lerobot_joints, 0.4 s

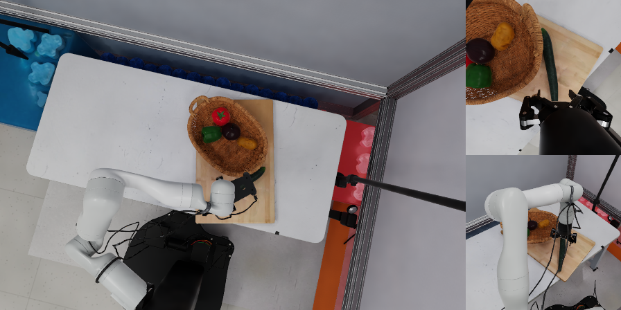R joints -126 -98 321 -79 -30 -73 28, 458 -158 115, 0 -1 -100, -49 -87 0, 89. Camera 505 -156 1343, 8 6 -99, 62 -79 0
{"j1.pos": -125.9, "j2.pos": -98.5, "j3.pos": 320.8, "j4.pos": -79.0, "j5.pos": -30.3, "j6.pos": -72.7, "j7.pos": 27.8, "grip.pos": 100}

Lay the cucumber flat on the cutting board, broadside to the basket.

{"j1.pos": -127.6, "j2.pos": -101.5, "j3.pos": 316.7, "j4.pos": -78.3, "j5.pos": -27.9, "j6.pos": -68.7, "j7.pos": 32.6, "grip.pos": 100}
